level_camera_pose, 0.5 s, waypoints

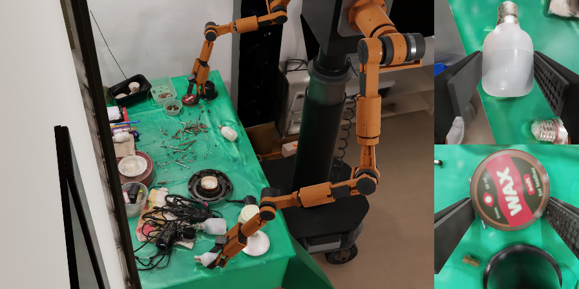R -114 1598 1923, -27 95 -14, -44 1 90, 68. L -18 1581 1041, -53 85 5, 9 -1 100, 47. Base. Camera 1616, 0 70 71, 100 0 0
R472899731473595486456501590068 L495895510447585505509499600047 B500500500

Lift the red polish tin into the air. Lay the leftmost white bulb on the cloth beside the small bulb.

R474884720476595481438501578061 L500877535448585511521501598040
